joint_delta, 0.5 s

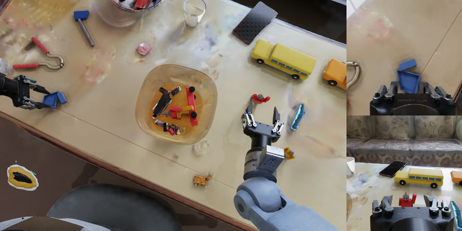R joints -153 -13 73 115 83 28 40, 505 -365 116, 91 -4 -42, -4 -100 0, 67. L joints 148 14 -85 -104 -45 23 32, 386 286 25, 15 -37 -92, -92 -39 1, 44. Camera 205 -155 869, 26 4 -96, 24 -97 2

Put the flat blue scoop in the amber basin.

R500500500500500500500501 L428530451405472623527485
